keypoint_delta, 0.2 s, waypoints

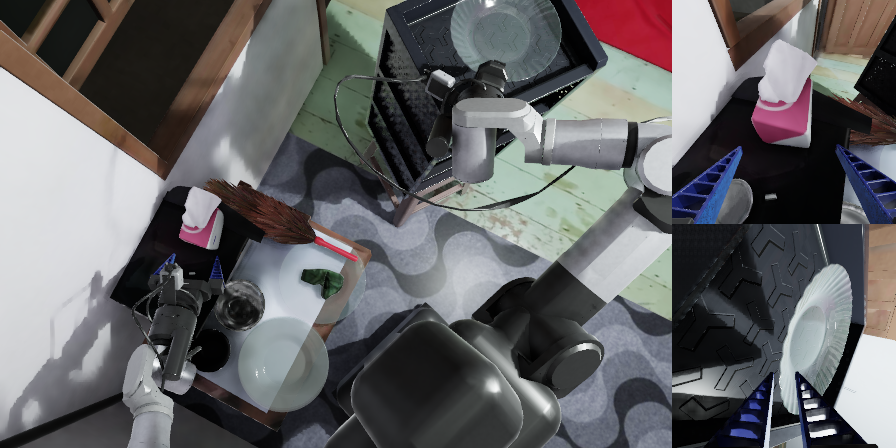R 302 928 442, 25 67 70, 22 -74 63, 25. L -339 1172 98, 6 50 86, 100 0 -7, 103. Camera 1362, 0 99 15, 100 0 0

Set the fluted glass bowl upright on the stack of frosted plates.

R504509510502497502500503496 L500500500504500500495500500
